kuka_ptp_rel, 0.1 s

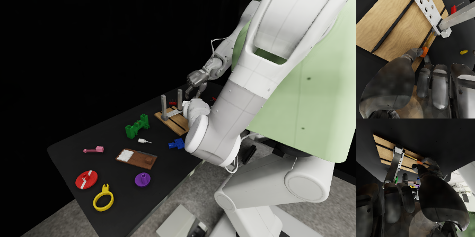R joints 106 -32 -57 87 -114 -42 -1, 424 -79 116, 21 28 -94, -50 -79 -35, 27, tips -45 -78 197, -43 -112 197, -24 -79 96, -4 -83 91, 16 -88 80. L joints 28 -24 32 86 119 -19 18, 377 -27 28, 81 -15 -56, -20 -98 -2, 12, tips -40 84 193, -41 103 193, -25 76 99, -5 79 94, 14 82 85. Camera -67 610 564, 53 -62 -57, -76 -65 0

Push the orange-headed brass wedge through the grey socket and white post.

R: GRIP(29.6)
L: PTP_REL {A1 0.18, A2 0.10, A3 0.04, A4 -0.27, A5 0.07, A6 -0.16, A7 -0.01}
L: GRIP(0.0)
